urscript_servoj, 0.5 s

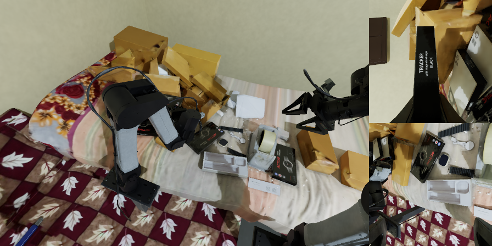R joints -2 95 94 -78 -38 1, 333 -187 343, 18 62 -77, 8 -79 -61, 81. L joints -31 103 25 55 -67 72, 351 248 202, 78 60 -15, -15 -5 -99, 19. Camera -140 9 755, 60 23 -77, 37 -93 1
servoj([-0.0340, 1.6525, 1.6430, -1.3527, -0.6707, 0.0197]) # right
rq_move(46) # right
servoj([-0.5401, 1.7896, 0.4335, 0.9621, -1.1721, 1.2600]) # left
rq_move(205) # left

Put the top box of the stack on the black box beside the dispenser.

servoj([0.0170, 1.7709, 1.7023, -1.3076, -0.8419, 0.0607]) # right
rq_move(47) # right
servoj([-0.6751, 1.5644, 0.3805, 0.9586, -1.0275, 1.2850]) # left
rq_move(255) # left
